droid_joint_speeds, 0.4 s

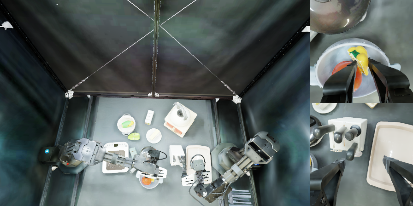R joints 41 -6 29 -36 87 132, -71 -202 154, 63 18 -76, 19 -98 -8, 63. L joints -11 31 -9 0 66 -95, -101 -9 44, -1 -4 -100, -12 -99 4, 15. Camera -196 5 1225, 43 -1 -90, 2 -100 2

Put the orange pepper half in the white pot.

[0.00, 0.00, 0.00, 0.00, 0.00, 0.00, 0.00, -0.01, 0.00, 0.00, 0.01, 0.00, -0.01, 1.00]
